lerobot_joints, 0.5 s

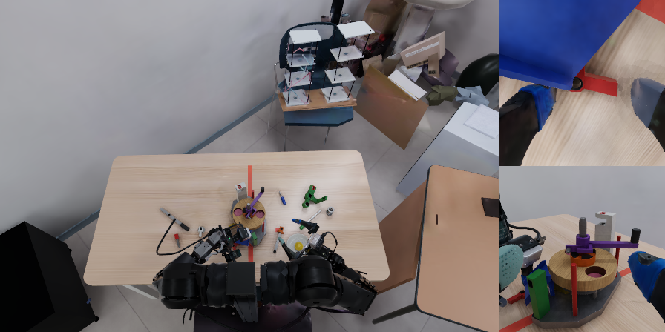R joints -6 46 -39 62 13 25 72, 227 -140 181, 60 78 17, 80 -61 -1, 84. L joints -14 -25 50 82 -18 -24 56, 215 64 15, 10 -23 -97, -92 -40 0, 53. Camera -131 -18 1224, 52 1 -86, -2 -100 -2
{"right_j1.pos": -5.5, "right_j2.pos": 46.0, "right_j3.pos": -39.2, "right_j4.pos": 62.4, "right_j5.pos": 13.0, "right_j6.pos": 25.2, "right_j7.pos": 72.4, "right_grip.pos": 90, "left_j1.pos": -13.7, "left_j2.pos": -25.0, "left_j3.pos": 49.7, "left_j4.pos": 81.8, "left_j5.pos": -17.8, "left_j6.pos": -24.1, "left_j7.pos": 55.7, "left_grip.pos": 58}

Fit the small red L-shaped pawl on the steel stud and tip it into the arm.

{"right_j1.pos": -5.5, "right_j2.pos": 46.0, "right_j3.pos": -39.2, "right_j4.pos": 62.4, "right_j5.pos": 13.0, "right_j6.pos": 25.2, "right_j7.pos": 72.4, "right_grip.pos": 90, "left_j1.pos": -15.0, "left_j2.pos": -25.6, "left_j3.pos": 52.0, "left_j4.pos": 81.6, "left_j5.pos": -18.8, "left_j6.pos": -22.9, "left_j7.pos": 55.1, "left_grip.pos": 25}
